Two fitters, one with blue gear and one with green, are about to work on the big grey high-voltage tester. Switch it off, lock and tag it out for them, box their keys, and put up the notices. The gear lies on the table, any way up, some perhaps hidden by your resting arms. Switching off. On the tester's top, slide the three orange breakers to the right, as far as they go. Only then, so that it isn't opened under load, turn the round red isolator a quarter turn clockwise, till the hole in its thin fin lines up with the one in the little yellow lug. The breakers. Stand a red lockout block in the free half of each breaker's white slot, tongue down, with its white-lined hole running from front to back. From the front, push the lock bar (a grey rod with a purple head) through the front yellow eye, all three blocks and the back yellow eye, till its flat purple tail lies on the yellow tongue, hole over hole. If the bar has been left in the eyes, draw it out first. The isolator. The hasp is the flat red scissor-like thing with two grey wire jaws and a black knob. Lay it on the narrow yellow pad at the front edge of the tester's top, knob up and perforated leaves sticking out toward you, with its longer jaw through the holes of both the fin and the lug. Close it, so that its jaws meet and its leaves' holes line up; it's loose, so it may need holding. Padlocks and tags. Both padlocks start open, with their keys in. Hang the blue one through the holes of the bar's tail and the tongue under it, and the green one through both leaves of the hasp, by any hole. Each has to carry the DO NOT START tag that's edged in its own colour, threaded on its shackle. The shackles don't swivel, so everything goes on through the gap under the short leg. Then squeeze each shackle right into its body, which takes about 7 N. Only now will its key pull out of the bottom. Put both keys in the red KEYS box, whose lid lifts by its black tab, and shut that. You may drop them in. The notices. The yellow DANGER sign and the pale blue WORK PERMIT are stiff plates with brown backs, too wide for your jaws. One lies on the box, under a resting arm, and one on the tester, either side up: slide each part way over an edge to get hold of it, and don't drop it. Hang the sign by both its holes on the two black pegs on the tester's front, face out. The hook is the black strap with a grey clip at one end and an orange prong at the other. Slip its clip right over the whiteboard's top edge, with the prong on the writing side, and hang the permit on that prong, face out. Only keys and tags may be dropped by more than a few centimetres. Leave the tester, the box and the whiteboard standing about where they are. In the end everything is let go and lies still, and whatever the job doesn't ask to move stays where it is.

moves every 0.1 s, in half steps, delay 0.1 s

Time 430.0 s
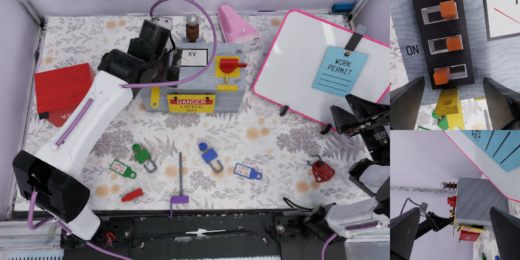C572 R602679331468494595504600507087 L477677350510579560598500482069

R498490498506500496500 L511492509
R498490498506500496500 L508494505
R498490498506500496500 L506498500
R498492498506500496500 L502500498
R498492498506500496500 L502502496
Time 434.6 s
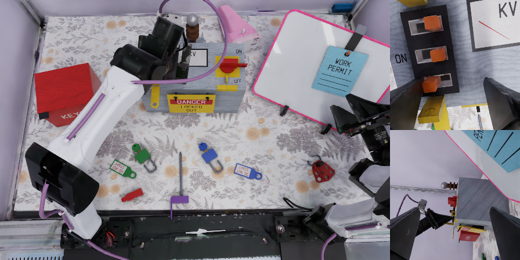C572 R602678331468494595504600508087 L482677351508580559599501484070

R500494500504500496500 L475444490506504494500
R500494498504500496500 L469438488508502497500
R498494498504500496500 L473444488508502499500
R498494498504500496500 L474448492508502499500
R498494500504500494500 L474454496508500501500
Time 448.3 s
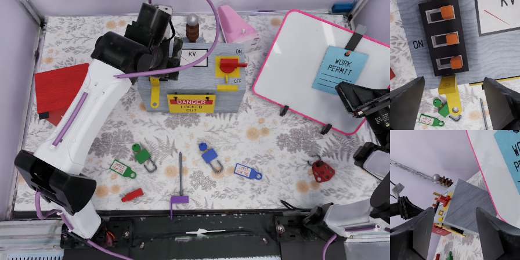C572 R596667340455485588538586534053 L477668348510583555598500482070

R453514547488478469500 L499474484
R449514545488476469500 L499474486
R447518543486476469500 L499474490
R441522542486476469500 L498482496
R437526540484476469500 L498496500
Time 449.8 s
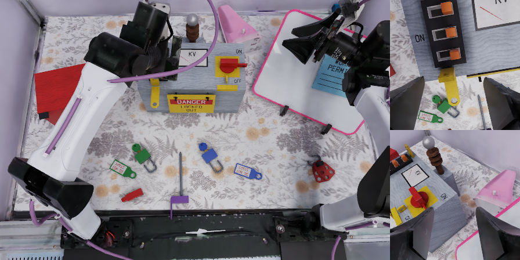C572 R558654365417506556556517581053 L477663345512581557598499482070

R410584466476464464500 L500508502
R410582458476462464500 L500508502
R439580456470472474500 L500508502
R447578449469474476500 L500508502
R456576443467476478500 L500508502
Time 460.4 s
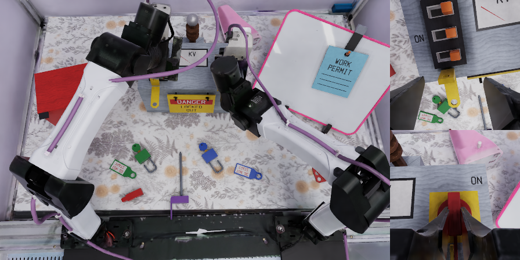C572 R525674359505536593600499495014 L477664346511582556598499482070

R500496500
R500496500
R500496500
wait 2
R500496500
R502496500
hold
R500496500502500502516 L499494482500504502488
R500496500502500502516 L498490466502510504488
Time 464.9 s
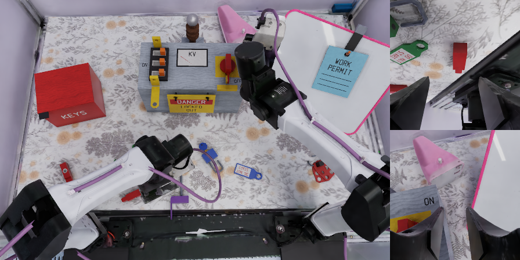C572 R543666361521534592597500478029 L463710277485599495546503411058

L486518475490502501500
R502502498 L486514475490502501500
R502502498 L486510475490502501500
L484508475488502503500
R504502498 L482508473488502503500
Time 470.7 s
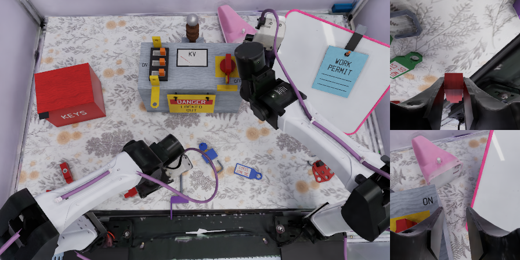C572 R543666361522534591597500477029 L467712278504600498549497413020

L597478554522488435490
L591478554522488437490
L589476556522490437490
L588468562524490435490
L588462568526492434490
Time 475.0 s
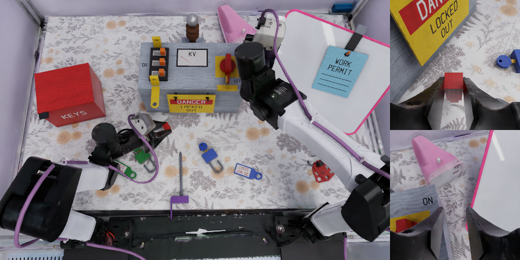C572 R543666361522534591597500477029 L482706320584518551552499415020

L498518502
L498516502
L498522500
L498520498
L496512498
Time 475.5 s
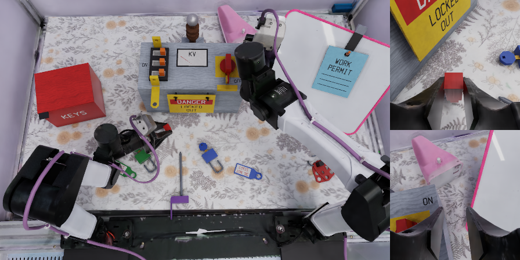C572 R543666361522534591597500477029 L482709321584518551552498415020

L498504500
L498504500
L498508498
L496508498
L496508498
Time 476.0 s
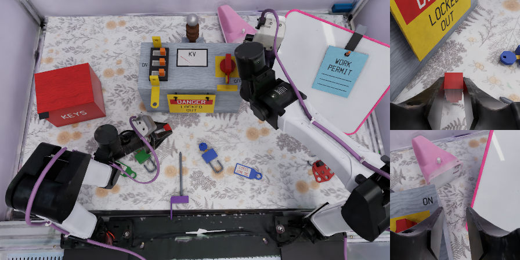C572 R543666361522534591597500477029 L482709321584517551552499415020

L498506500
hold
hold
hold
hold
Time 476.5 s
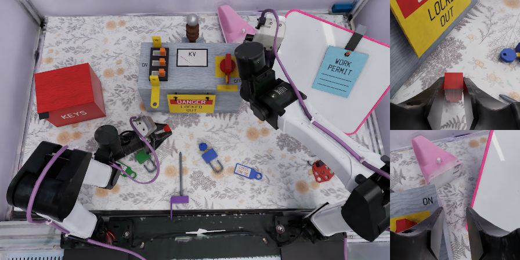C572 R543666361522534591597500477029 L482710320584518551552498415020

L500498500502500500517
L500498500502500500517
L500498500502500500515
hold
hold
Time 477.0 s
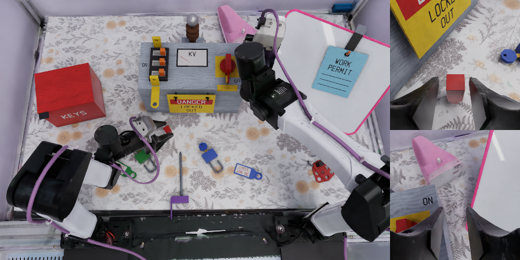C572 R543666361522534591597500477029 L482709321584518551552499415036

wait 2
L488490493
L479476487
L465462480498500500521
L462446473498500500521
L472462474484496497515
L484486475468490494500
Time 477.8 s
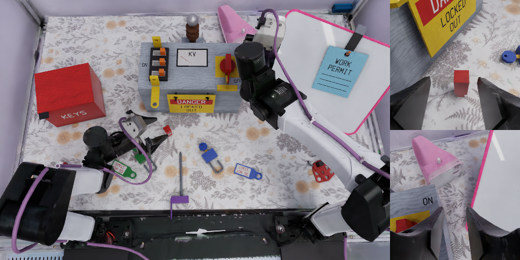C572 R543666361522534591597500477029 L476702320582515555555502417056

L495512478450484491500
L495522482441478488500
L495520490441472486500
L498514496443470486500
L504512500445468488500
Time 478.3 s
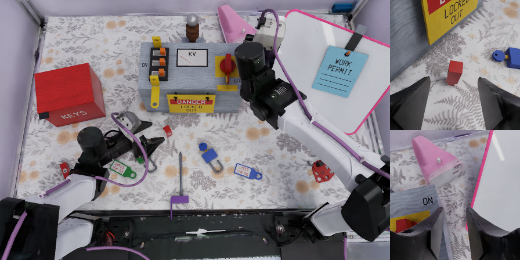C572 R543666361522534591597500477029 L474702316577525558563480425056

L506508504447466489500
L506504506448464491500
L504504506450462493500
L504506504450462495500
L504506502452460497500
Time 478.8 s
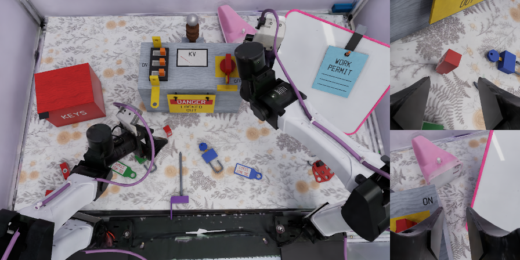C572 R543666361522534591597500477029 L475706314569539561572460444056

L502506500452460499500
L502506496452458501500
L498504496456456501500
L499502492458454503500
L495502490460452505500
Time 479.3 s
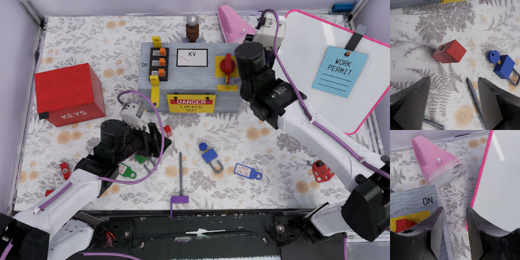C572 R543666361522534591597500477029 L477710312555558560582449474056

L493496490461450508500
L491492491463448512500
L489492489465448514500
L487490489469446518500
L483496487471446522500
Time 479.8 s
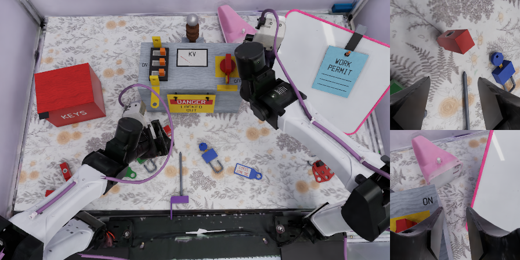C572 R543666361522534591597500477029 L478710309537573557588452504056

L481498487474444528500
L477498486478444533500
L477492490486444537500
L476488494491444542500
L476484498501446544500
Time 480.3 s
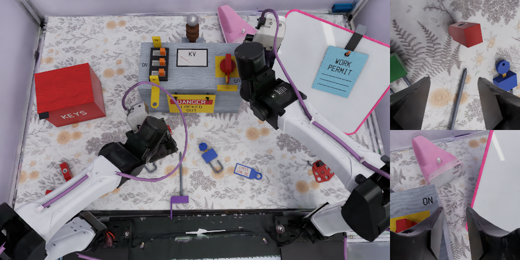C572 R543666361522534591597500477029 L479709306511584553590469531056

L476480500507448549500
L474474502515452551500
L474468506521456553500
L473462508529464554500
L475458510535470554500
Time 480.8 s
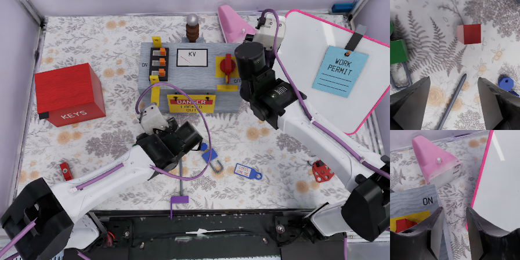C572 R543666361522534591597500477029 L482708306479581555586489549056

L477452515543476555500
L483446519547482553500
L486440525553488551500
L488436527555494548500
L488440535555498542500
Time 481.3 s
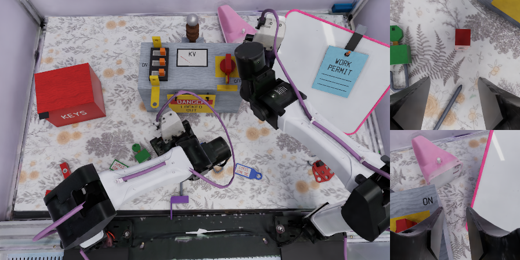C572 R543666361522534591597500477029 L485706308457560567584500555056

L486446537550500535500
L486450533540502527500
L486458529531502520500
L488464523523504516500
L489474521517504513500
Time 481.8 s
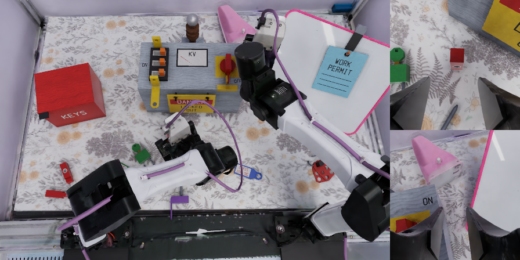C572 R543666361522534591597500477029 L484703312451543575583499555056

L487482521513502513500
L483488519511502513500
L479488515509504517500
L477486511507502518500
L479482509507504518500
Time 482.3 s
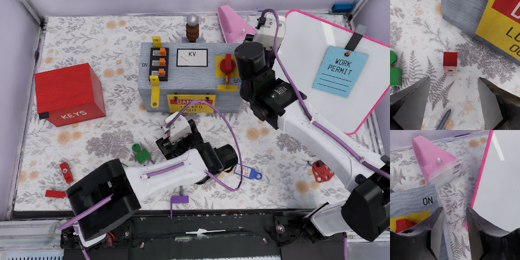C572 R543666361522534591597500477029 L485704314452542577584496555056

L482478507507502516500
L482478507507502516500
L480478507507502516500
L480480505507502516500
L484484503505502514500
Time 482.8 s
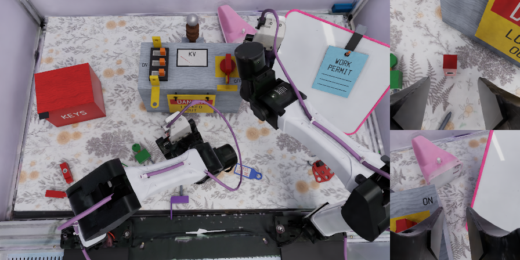C572 R543666361522534591597500477029 L484703315451539578584497554056

L488488501503502510500
L492494499502500506500
hold
hold
hold
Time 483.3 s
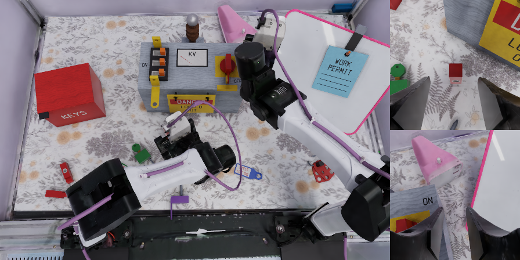C572 R543666361522534591597500477029 L482701315450535579585501553056

L504504500
L504504500
L504504500
L504504500
L504504500
L504502500
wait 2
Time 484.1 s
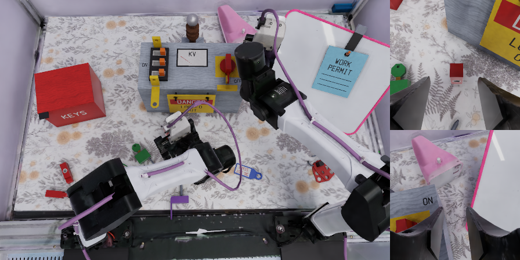C572 R543666361522534591597500477029 L482702315450535579584501554056

hold
L499512508
L497526516500502498500
L495524514
L491530513
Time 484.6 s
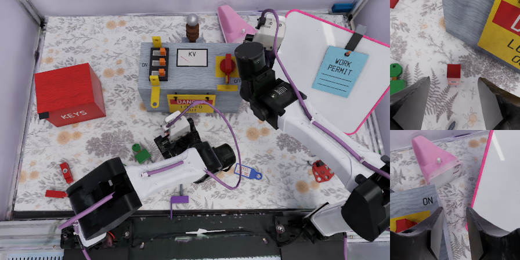C572 R543666361522534591597500477029 L481704316450535579584499554056

L495526516
L497524516
L495522514
L495520514
L493518510498504504500
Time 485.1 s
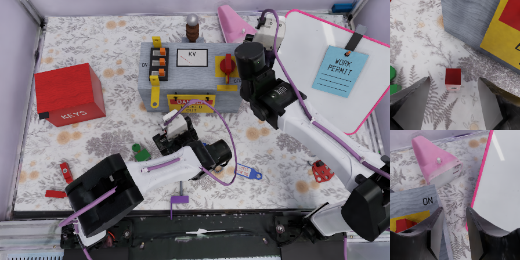C572 R543666361522534591597500477029 L481707319450536579584498554056

L493518510498504504500
L493518512
L493516512
L495512508
L498508504
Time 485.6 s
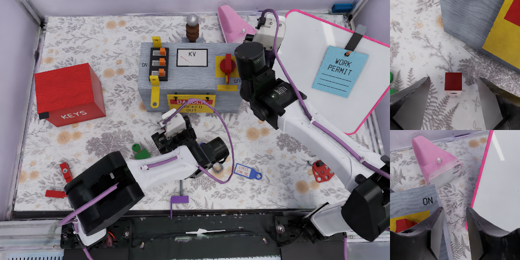C572 R543666361522534591597500477029 L479710321450536579584499554056

L500504502
L498504500
L498504500
L496504498
L496504498
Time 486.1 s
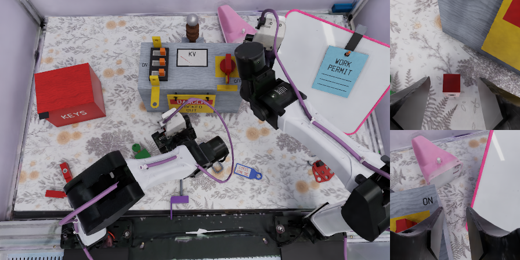C572 R543666361522534591597500477029 L479710321451536579585499553056

L496502498
hold
hold
hold
L500498500500500500460
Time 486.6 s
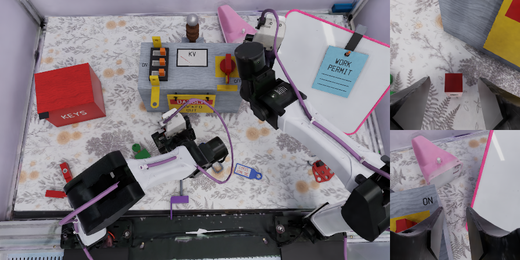C572 R543666361522534591597500477029 L479711321451536579585501552056

L500498500500500498460
L500498500500500498463
L500498500500500498490
L500498500500500498491
L500498500500500498491
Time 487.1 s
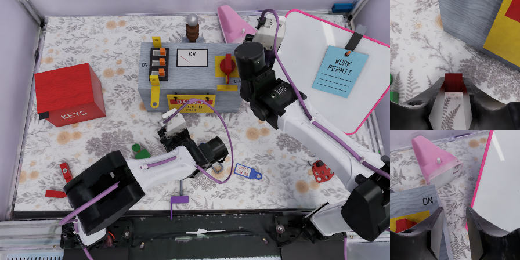C572 R543666361522534591597500477029 L479711321451536579585501552018

L500480500
L500462500
L500436500
L502414500
L529402510495508488490
L555400518489516477490
L575396523484526471490
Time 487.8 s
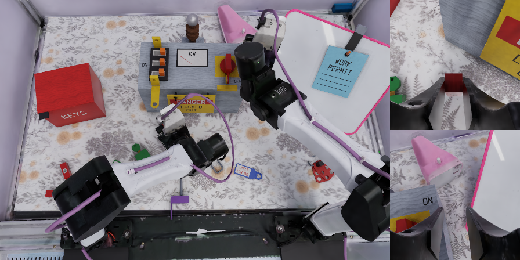C572 R543666361522534591597500477029 L480700321454538580586498551018

L587390526482536467490
L588376534486544467490
L590362540492550465490
L575350553500550468490
L564344560508548472490
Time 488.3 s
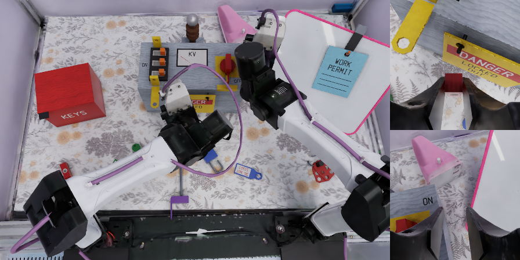C572 R543666361522534591597500477029 L491681327477551583594487533018

L541346577515546479490
L524350590521544485490
L506374593522538493490
L498390592522534497490
L495404586522530501490
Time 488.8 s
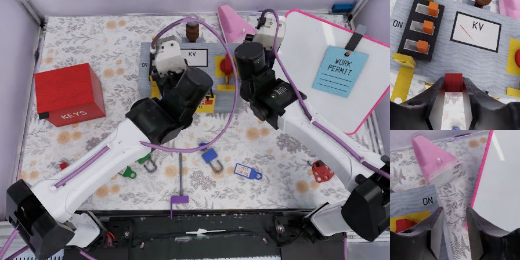C572 R543666361522534591597500477029 L489663342493547588597483516018

L508420563520526499490
L502432566520524501490
L496448570518522505490
L481454583517520509490
L487456573518516505490
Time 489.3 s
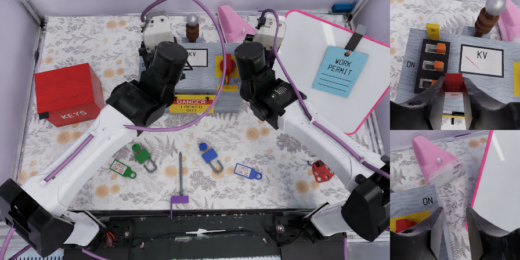C572 R543666361522534591597500477029 L481658353497543590599490508018

L487458571518518507490
L490458567518518507490
L485458571518518507490
L490458563518514505490
L505470548518514501490
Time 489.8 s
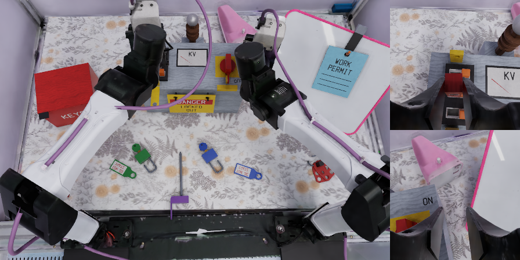C572 R543666361522534591597500477029 L473659362496542590600500505018

L522478535518514497490
L528486528516514493490
L527502524512512493490
L527502518510510493490
L525498520510510493490
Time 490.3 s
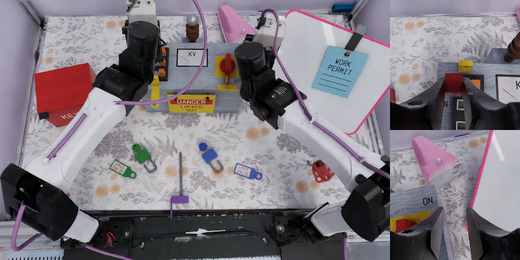C572 R543666361522534591597500477029 L471661365497540592600503502018

L525496520510508493490
L525498518510508493490
L523502518510508493490
L525506518508508493490
L525498518509508491490
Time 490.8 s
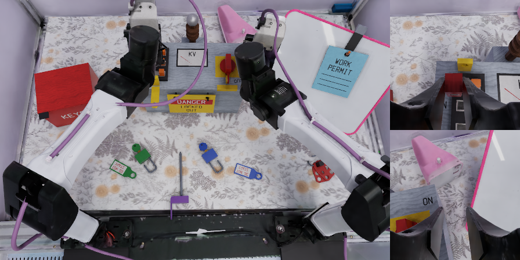C572 R543666361522534591597500477029 L471664366497539592600503502018

L525490518511508491490
L523486518511508491490
L523488516508508493490
L523486516508508493490
L523486516508508493490
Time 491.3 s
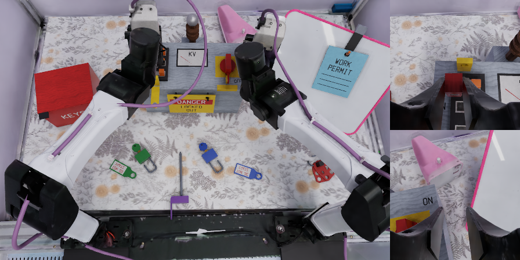C572 R543666361522534591597500477029 L471664366498538592600502502018

L519486513508506493490
L515488511506504494490
L510490507
L506494502
L504494500
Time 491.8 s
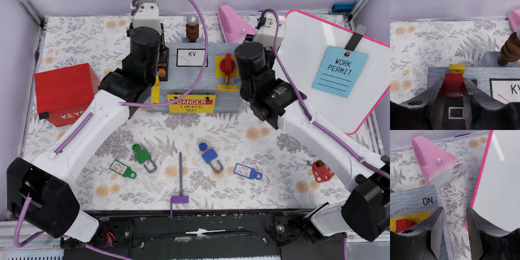C572 R543666361522534591597500477029 L474664368501535593600499499018

L502494500
L500496500
L498496500
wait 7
L502498498
L504498498
L506500496498500500490
L506502496
L506502496
L504506496
L504510496
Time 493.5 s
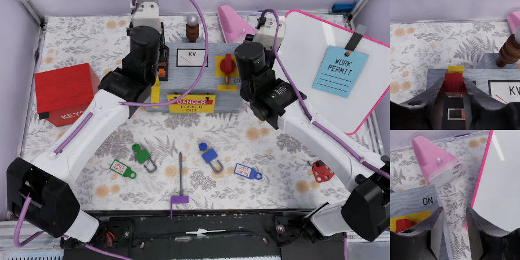C572 R543666361522534591597500477029 L474663368502535594600499499018

L504512496
L504512494
L504514494
L502518494
L502520494
L500522494
L500524494
L500528494
L500532496
L500538496
L498542496
L498538496
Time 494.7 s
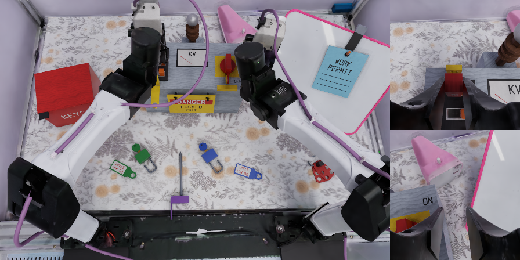C572 R543666361522534591597500477029 L474664368502535594600499498018

L498534496
L500528498
L500526496
L498528496
L498526496
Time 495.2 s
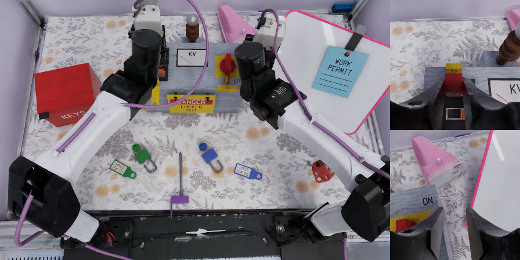C572 R543666361522534591597500477029 L474665368502535594600499498018

L498524496
L500518496
L498512496
L500508496
L498506496
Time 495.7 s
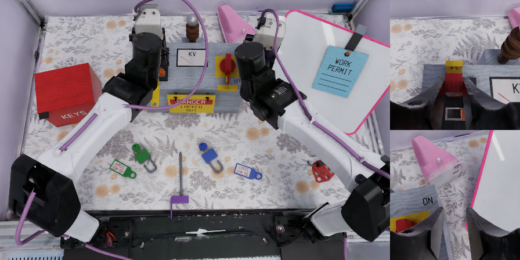C572 R543666361522534591597500477029 L474667368502535594600498499018

L500506496
L498506496
L500506496
L500506496
L498506496
L498506498
L500506496
L500506496
L500506498
R514504499496500498522 L500506498498500502514
R524506498494500496522 L498506498498500502508
R553512493487498491517 L499496490498500502506
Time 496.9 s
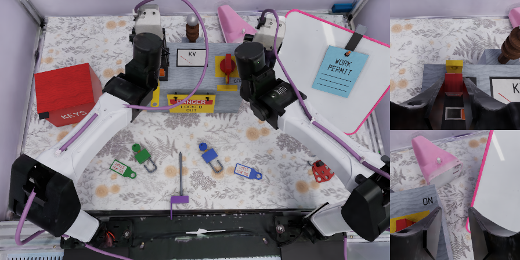C572 R544666361522534591597500477050 L475669367501537593600500499028

R575520487481494487500 L497476492
R569518484481492487500 L496464496506498498500
R568520476479490487500 L497450492508498497500
R564524472477486484500 L497436488510498495500
R572534465473484482500 L497422484512496493500
